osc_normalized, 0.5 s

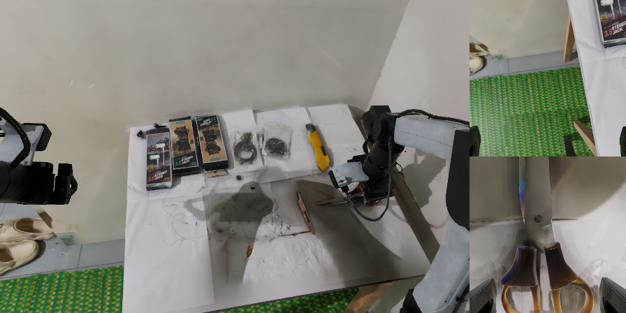R 339 -330 30, 2 0 -100, 99 11 2, 72. L 277 356 246, 50 0 -87, -8 -100 -4, 97. Camera -75 41 742, 61 -6 -79, -9 -100 0

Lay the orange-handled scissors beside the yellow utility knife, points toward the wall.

[0.001, 0.001, 0.005, 0.001, 0.001, -0.006, -0.48, 0.000, 0.000, 0.000, 0.000, 0.000, 0.000, -1.00]
